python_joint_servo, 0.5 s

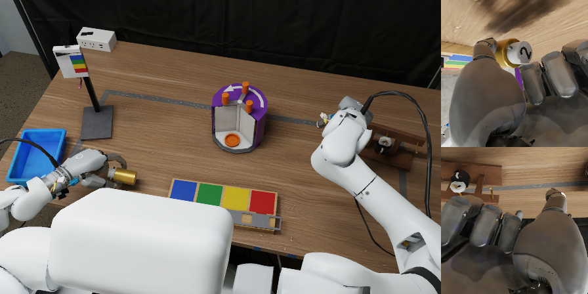R joints -24 -57 -41 -128 -24 -80 35, 597 -278 205, 28 28 -92, -69 72 1, 53, tips -26 -125 246, -23 -191 247, -3 -139 141, 17 -141 135, 35 -148 125. L joints 85 62 2 -89 28 -33 18, 416 300 49, 21 -47 -86, 97 1 23, 37, tips -62 142 224, -62 192 226, -30 149 127, -9 151 124, 10 157 116. Camera -168 -104 1093, 58 10 -81, 17 -98 0
right.servo_j([-0.411, -0.996, -0.707, -2.239, -0.424, -1.388, 0.618])
right.gripper.move(0.053)
right.move_thumb(-0.026, -0.125, 0.246)
right.move_index(-0.023, -0.191, 0.247)
right.move_middle(-0.003, -0.139, 0.141)
right.move_ring(0.017, -0.141, 0.135)
right.move_little(0.035, -0.148, 0.125)
left.servo_j([1.484, 1.083, 0.030, -1.547, 0.481, -0.580, 0.319])
left.gripper.move(0.037)
left.move_thumb(-0.062, 0.142, 0.224)
left.move_index(-0.062, 0.192, 0.226)
left.move_middle(-0.030, 0.149, 0.127)
left.move_ring(-0.009, 0.151, 0.124)
left.move_little(0.010, 0.157, 0.116)

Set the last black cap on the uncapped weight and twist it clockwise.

right.servo_j([-0.797, -0.817, -0.353, -2.213, -0.585, -1.368, 0.489])
right.gripper.move(0.052)
left.servo_j([1.358, 1.116, 0.085, -1.546, 0.704, -0.622, 0.397])
left.gripper.move(0.000)
